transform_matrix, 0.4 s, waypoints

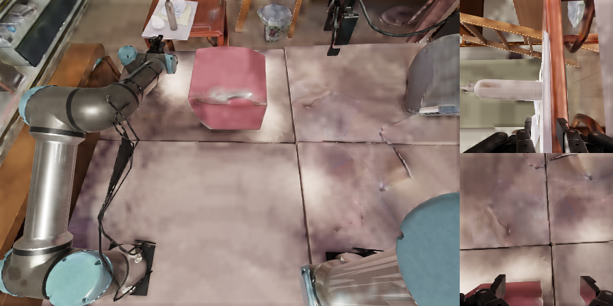R 549 -223 412, 0 -10 -100, -100 7 -1, 88. L 1027 401 78, 99 -16 3, 3 2 -100, 33. Camera 74 2 754, 43 4 -90, 3 -100 -2
right matrix: -0.067 -0.998 0.003 0.549 -0.993 0.066 -0.097 -0.223 0.096 -0.010 -0.995 0.412; gripper: 0.088
left matrix: -0.164 0.031 0.986 1.027 -0.986 0.017 -0.165 0.401 -0.022 -0.999 0.028 0.078; gripper: 0.033

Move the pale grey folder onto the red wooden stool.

right matrix: -0.066 -0.998 0.003 0.549 -0.993 0.066 -0.097 -0.223 0.097 -0.010 -0.995 0.412
left matrix: -0.165 0.031 0.986 0.962 -0.986 0.016 -0.165 0.412 -0.021 -0.999 0.028 0.120; gripper: 0.074
